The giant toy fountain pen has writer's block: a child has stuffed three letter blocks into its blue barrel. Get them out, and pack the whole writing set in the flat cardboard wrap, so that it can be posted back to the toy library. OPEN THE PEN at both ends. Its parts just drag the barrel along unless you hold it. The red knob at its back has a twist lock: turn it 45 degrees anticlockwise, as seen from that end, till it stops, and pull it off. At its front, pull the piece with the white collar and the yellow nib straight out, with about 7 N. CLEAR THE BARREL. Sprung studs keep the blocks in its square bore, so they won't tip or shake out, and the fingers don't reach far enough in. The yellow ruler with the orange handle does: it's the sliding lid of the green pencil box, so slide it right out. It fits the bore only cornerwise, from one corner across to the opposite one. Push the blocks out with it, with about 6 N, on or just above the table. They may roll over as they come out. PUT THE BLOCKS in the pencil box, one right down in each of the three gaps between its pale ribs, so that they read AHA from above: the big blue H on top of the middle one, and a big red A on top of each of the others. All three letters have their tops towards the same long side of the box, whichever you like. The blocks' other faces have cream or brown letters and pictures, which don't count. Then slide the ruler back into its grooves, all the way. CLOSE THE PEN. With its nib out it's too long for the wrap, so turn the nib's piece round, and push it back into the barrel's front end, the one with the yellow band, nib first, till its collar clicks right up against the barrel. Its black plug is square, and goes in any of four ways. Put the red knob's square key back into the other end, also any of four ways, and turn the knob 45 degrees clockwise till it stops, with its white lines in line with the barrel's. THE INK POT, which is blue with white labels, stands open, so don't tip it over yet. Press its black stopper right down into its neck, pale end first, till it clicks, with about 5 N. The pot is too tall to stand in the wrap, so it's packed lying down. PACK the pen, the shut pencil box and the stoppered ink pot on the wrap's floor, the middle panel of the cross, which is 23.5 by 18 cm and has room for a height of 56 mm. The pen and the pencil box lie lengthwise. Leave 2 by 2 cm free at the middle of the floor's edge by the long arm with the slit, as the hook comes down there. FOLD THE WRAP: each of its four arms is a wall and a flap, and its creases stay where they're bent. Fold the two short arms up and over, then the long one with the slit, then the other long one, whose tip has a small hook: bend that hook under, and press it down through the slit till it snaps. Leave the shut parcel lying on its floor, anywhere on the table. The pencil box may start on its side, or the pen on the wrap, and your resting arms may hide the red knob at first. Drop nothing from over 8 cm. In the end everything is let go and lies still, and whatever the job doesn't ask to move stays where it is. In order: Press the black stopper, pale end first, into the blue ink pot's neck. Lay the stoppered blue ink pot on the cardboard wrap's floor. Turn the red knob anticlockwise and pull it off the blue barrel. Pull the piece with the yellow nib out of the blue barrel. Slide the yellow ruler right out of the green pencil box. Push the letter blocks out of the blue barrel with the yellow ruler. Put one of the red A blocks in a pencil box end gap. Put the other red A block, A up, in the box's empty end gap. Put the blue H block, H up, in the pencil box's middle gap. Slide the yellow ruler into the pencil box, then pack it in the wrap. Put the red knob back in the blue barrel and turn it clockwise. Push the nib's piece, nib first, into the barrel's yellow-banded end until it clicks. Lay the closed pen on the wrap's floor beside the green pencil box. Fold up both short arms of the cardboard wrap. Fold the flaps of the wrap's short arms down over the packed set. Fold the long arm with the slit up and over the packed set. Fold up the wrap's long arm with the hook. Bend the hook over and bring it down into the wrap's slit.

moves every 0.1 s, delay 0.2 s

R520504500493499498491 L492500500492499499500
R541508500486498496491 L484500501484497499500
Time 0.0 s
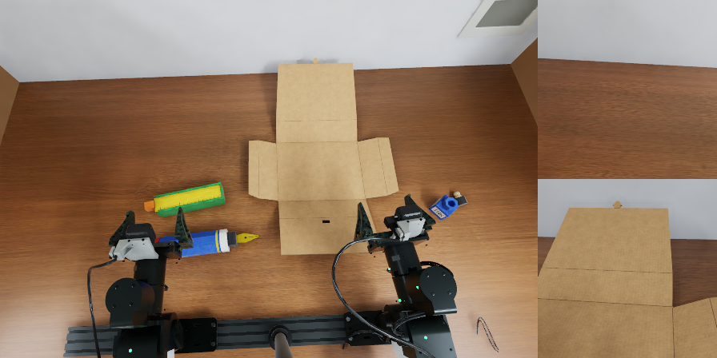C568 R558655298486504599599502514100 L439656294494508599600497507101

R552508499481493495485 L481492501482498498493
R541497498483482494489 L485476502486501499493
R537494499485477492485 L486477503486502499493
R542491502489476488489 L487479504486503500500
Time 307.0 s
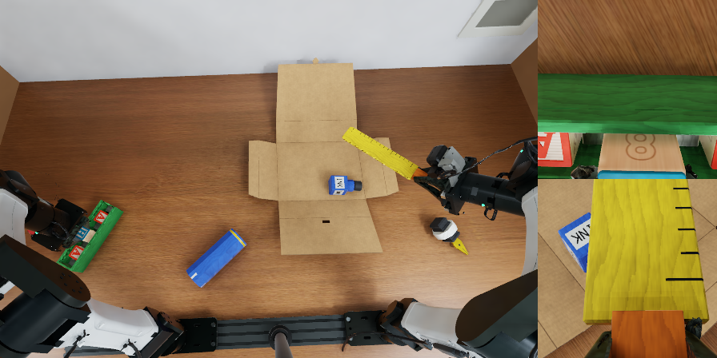C568 R578655311439561551563499577020 L383688288501600499543501590030

L501507498
L500505498
L499506498
L498508497
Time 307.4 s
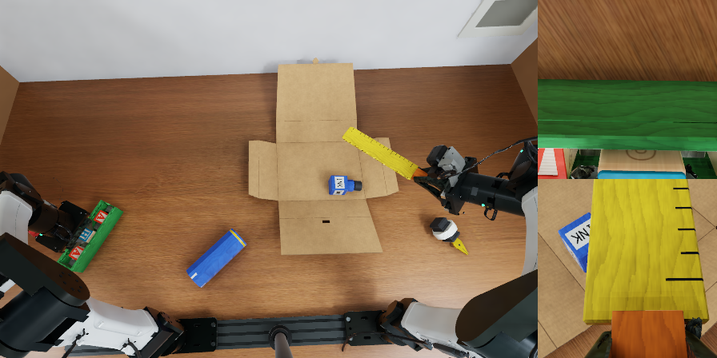C568 R578655311439561551563499577020 L384690287501600499543501590030

L499507496
L500503498
hold
hold
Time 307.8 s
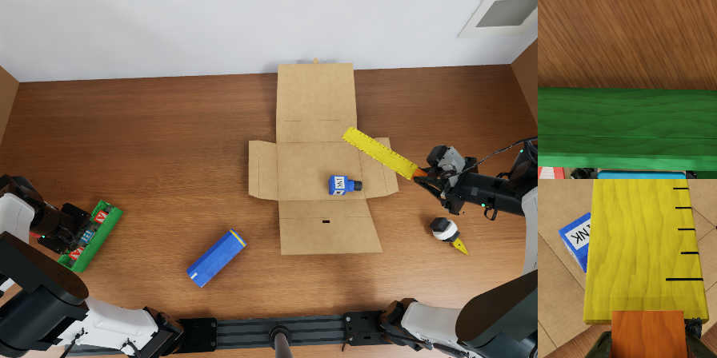C568 R578655311439561551563499577020 L384693286501600499542501591030

hold
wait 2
L500502500
L500505499
L500508498
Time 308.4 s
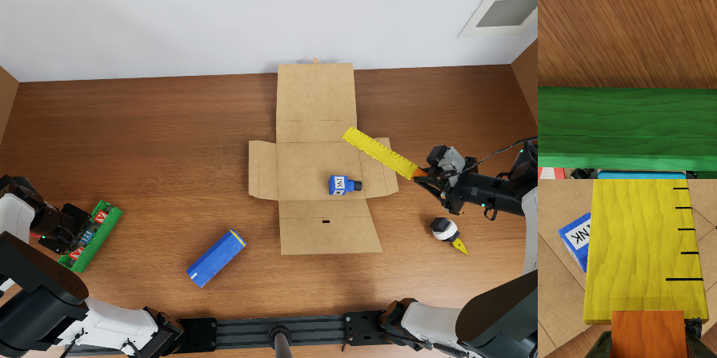C568 R578655311439561551563499577020 L383693287501600499543501590030

L501510497
L501508497
L501508496
L501508497
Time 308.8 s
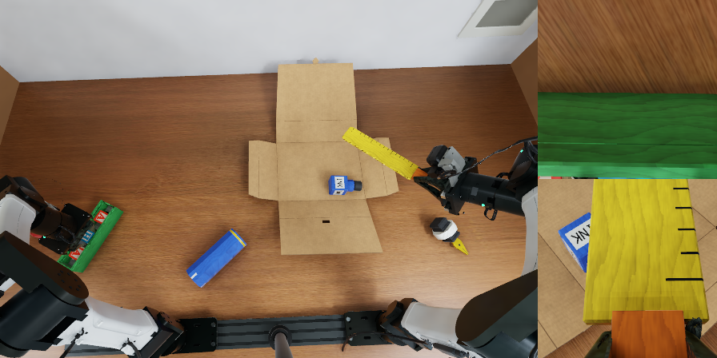C568 R578655311439561551563499577020 L383693287500600499543501590030

L501508497
L501508497
L501508496
L501508497
L501508497
L501508497
L501508497
L501508497
L501508497
L501508497
L501504497
L501501497
L501497498
L501494499
L502493502
L502492505500501500500
L502493505
L500494506
L500495507
L499495506
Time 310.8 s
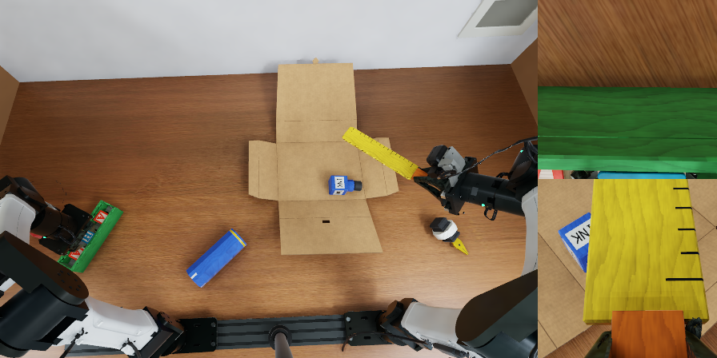C568 R578655311439561551563499577020 L384693286501600498543501590030

L498495505501500501500
L498495505
L498495505
L498495505
L498495505
L498495505
L498496505
L499497504
L500498502
hold
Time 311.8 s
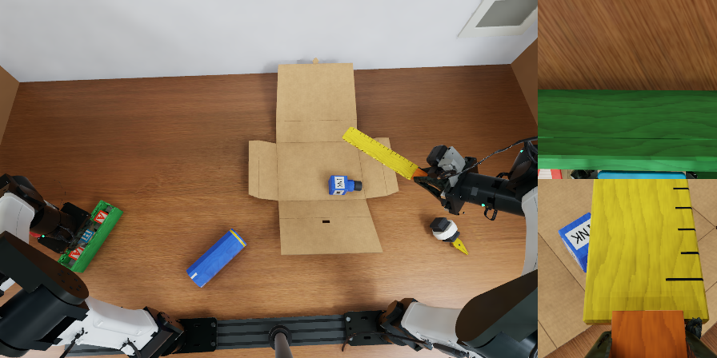C568 R578655311439561551563499577020 L383692287500600499544501590030

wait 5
L500500501
L501501501
L501501502
L501501501
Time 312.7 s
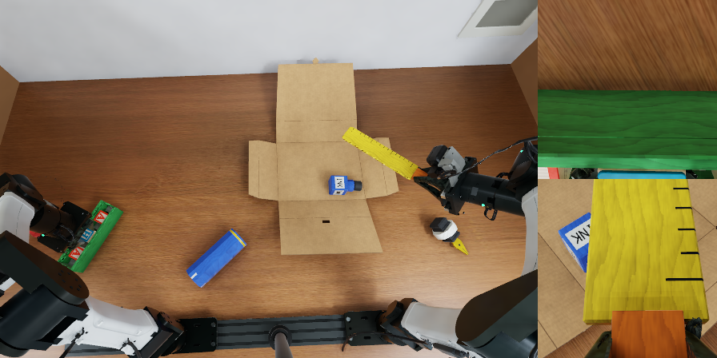C568 R578655311439561551563499577020 L383692288500600499543501590030

L501503501
L501504501
L501506500
L501508500
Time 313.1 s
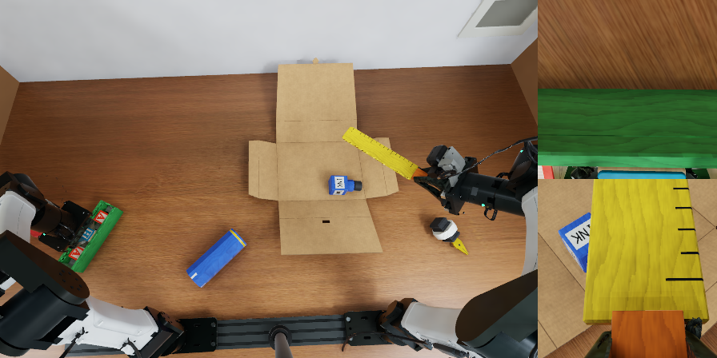C568 R578655311439561551563499577020 L384692288500600499543501590030

L501511499
L501512499
L502511498
L504510497
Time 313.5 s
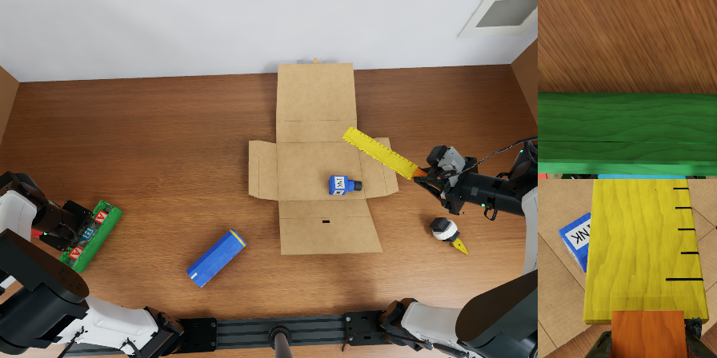C568 R578655311439561551563499577020 L383693289500600499543501590030

L504509496
L504509495
L504508495
L504509495
L504508495
L504508495
L504509495
L504509495
L505509495
L504508495
L504508495
L504505495
L503502495
L502498496
L501495496
L499495497
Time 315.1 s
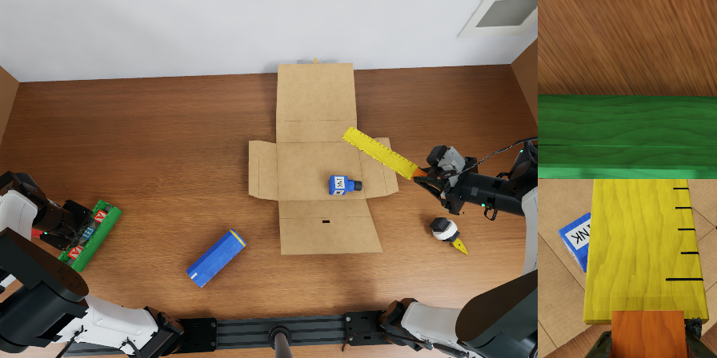C568 R578655311439561551563499577020 L383693289500600499543501590030

L497496499
L497498499
L497498498
L497498498
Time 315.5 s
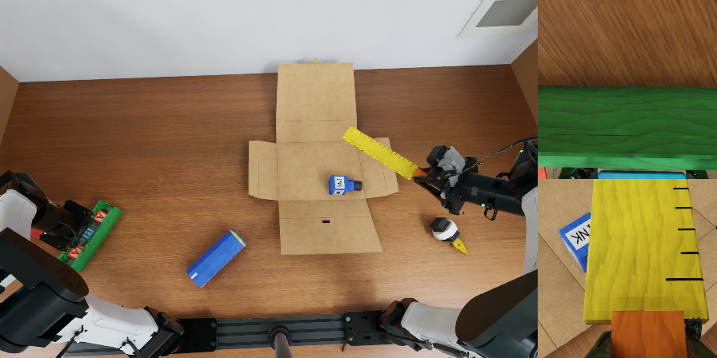C568 R578655311439561551563499577020 L384693288501600498544501590030

L498498499
L498498499
L498498498
L497498498
L497498498
L498498499
L498498499
L498498499
L497498498
L497498498
L498498499
L498498499
L498498499
L498498499
L498498499
L499498499
L499498500
L499498500
L499498500
L498498499
L498498498
L498498497
L498498497
L498498497
L498498497
L498498498
L499498498
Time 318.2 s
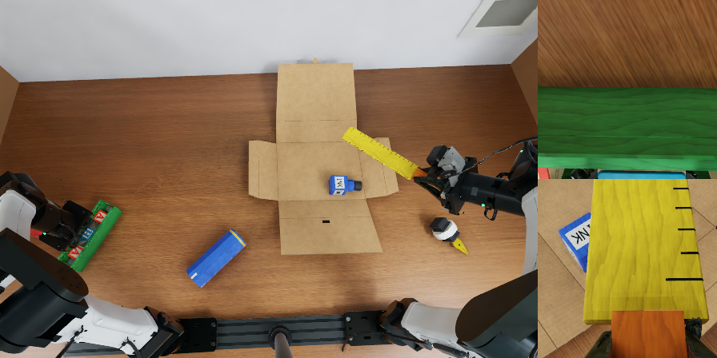C568 R578655311439561551563499577020 L384693288501600498544501590030

L500498499
L500498499
L500498499
L500498499
L500498499
L500498499
L500498499
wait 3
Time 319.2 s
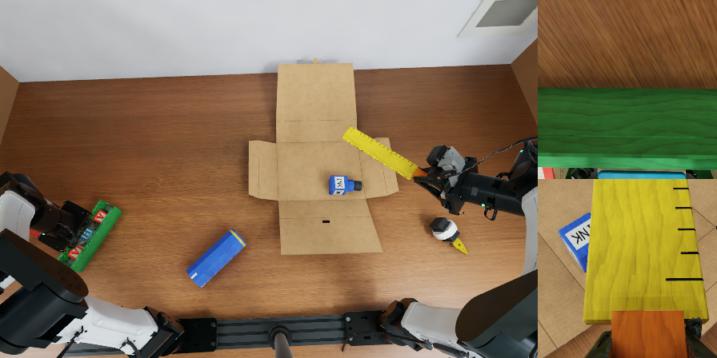C568 R578655311439561551563499577020 L383692288501600499544501590030

L501501498
L501501499
L501503498
L501506499
L502508498
L502510498
L503512497
L503513497
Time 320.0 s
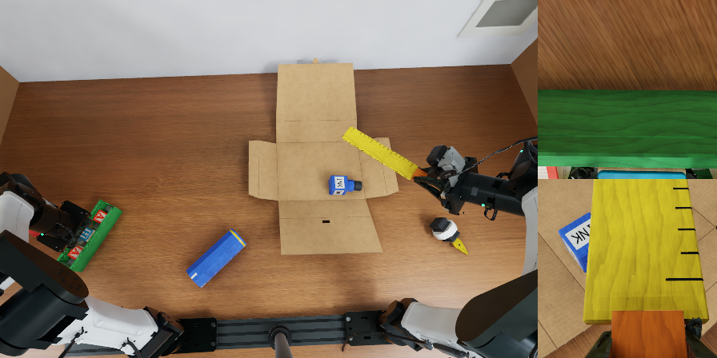C568 R578655311439561551563499577020 L383692288500600500544500590030

L503511497
L504510497
L504510497
L504510497
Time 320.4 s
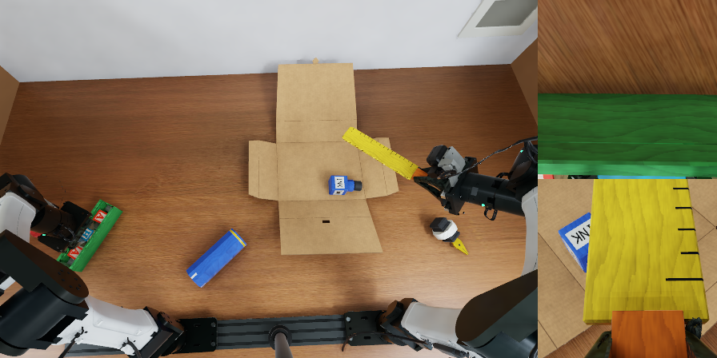C568 R578655311439561551563499577020 L383693288499600500544500590030

L503509497
L503509497
L504509497
L504509497
L503509497
L504509497
L504509497
L503509497
L503509497
L504510497
L504511497
L505512496
L505512496
L505511496
L504510497
L504509497
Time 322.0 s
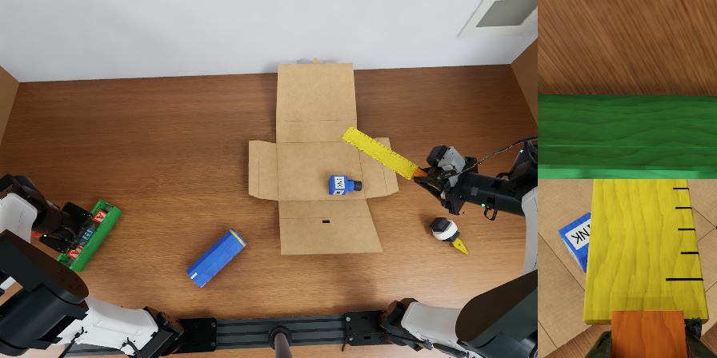C568 R578655311439561551563499577020 L383694288499600500544500590030

L504509497
L504509497
L504509497
L504509497
L504508498
L503507498
L502506499
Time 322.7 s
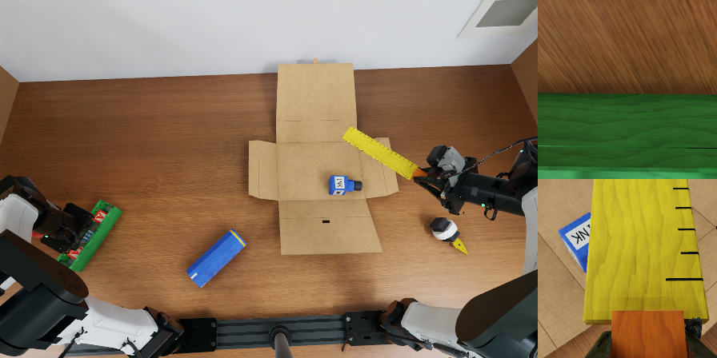C568 R578655311439561551563499577020 L383694288500600500544500590030

L503506498
L503506498
L503506498
L503506498
L503506498
L503506498
L502505499
L502504499
L501503499
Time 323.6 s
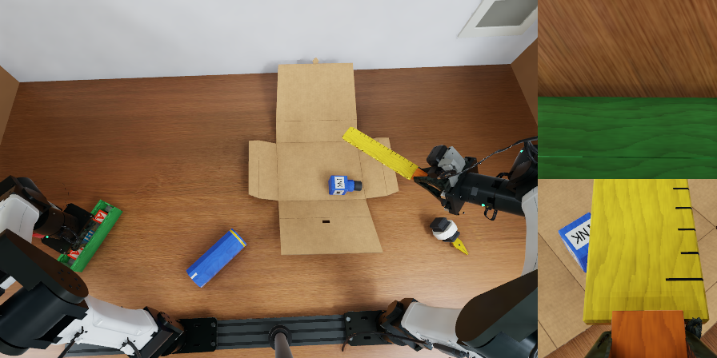C568 R578655311439561551563499577020 L383695287500600500544500590030

L501503499
L502503499
L502503500
L502503499
L501503499
L501503500
L501503499
L501503500
L501503500499500499514
L501503500499500499507
L501503500
L501502500
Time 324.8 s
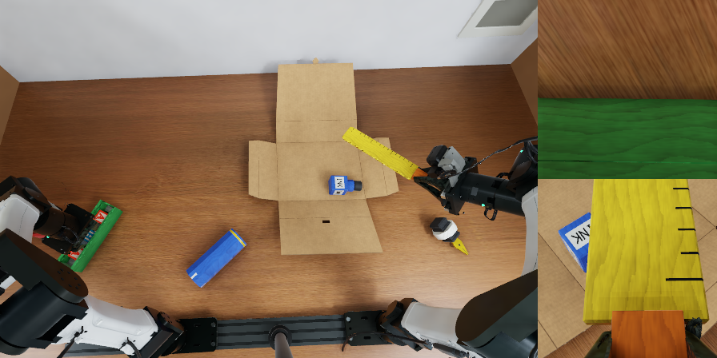C568 R578655311439561551563499577020 L384695287500600499544500590040

L501502500
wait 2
L498477502501500501500
L496453505503500503500
L491444506508505506500
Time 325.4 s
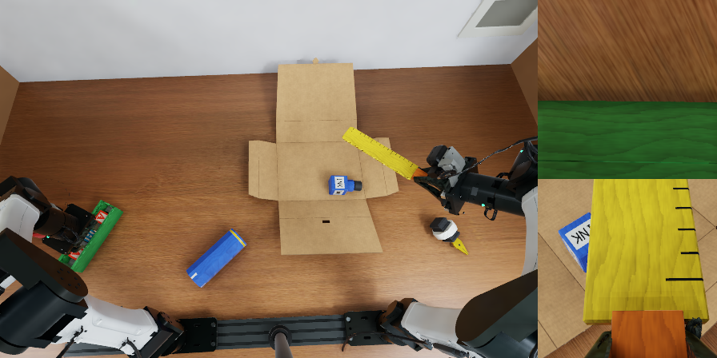C568 R578655311439561551563499577020 L384695287501600498544501590037

L483442509514510510500
L488455504517518510505
L494470501517525508505
L499478500518530508507
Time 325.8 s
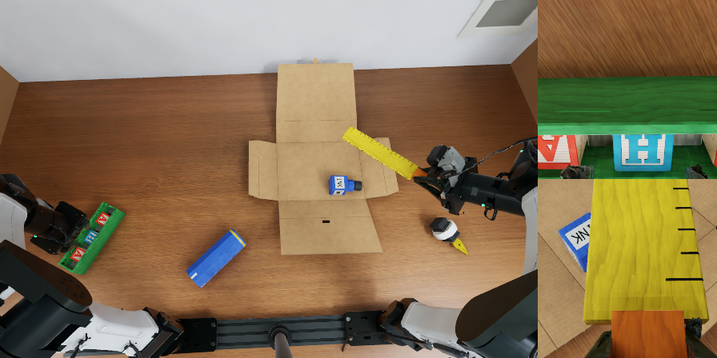C568 R578655311439561551563499577020 L383684286499600503549498587039

L501481500517533507500
L501479501518534508506
L500476503520535509500
L501476503520535510505
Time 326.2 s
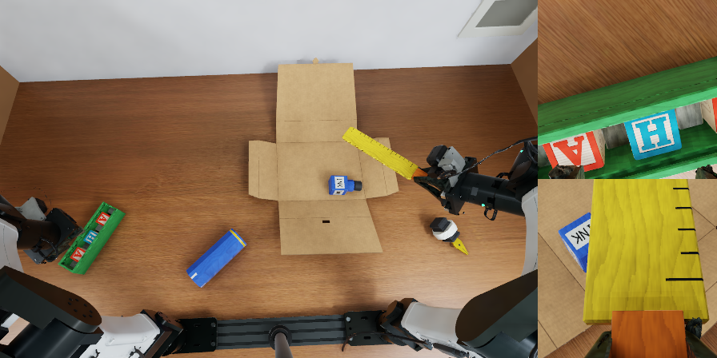C568 R578655311439561551563499577020 L382681284497598519571489570047

L501476504520536510500
L499476506520536510506
L496475508521536510505
L498475508521536510506
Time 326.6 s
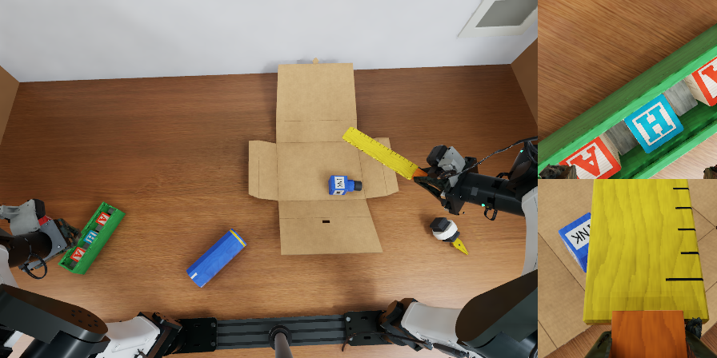C568 R578655311439561551563499577020 L381678283501594535589483542054

L498475508522536510500
L496475509523536511505
L494475509524536512500
L494475510524535513506
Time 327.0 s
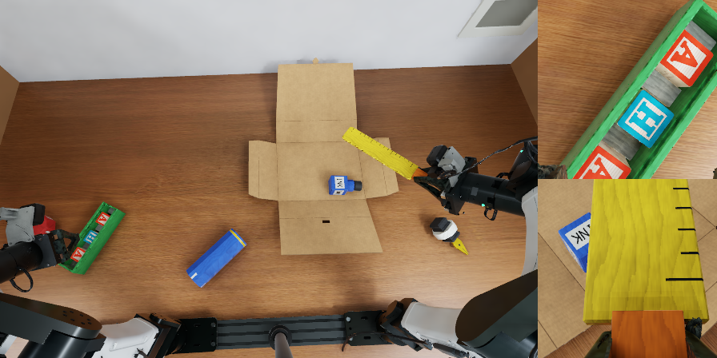C568 R578655311439561551563499577020 L382675281512587548598481510061

L494476510525535514505
L494476511524533514505
L494476511524530514500
L499483517519522513500
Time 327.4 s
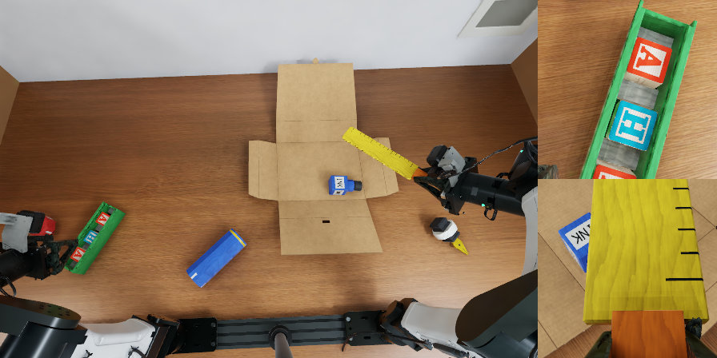C568 R578655311439561551563499577020 L383673281527578557596485476068

L505491521515514511500
L504496517509507507500
L506500511505504501500
L503496507504502500500
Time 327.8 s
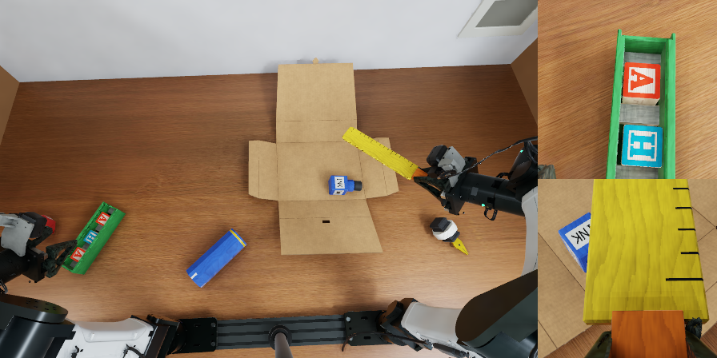C568 R578655311439561551563499577020 L383673284531573561591496458069

L501495506504501501500
L501494506504501501500
L501494506504501501500
L502494506504501500500
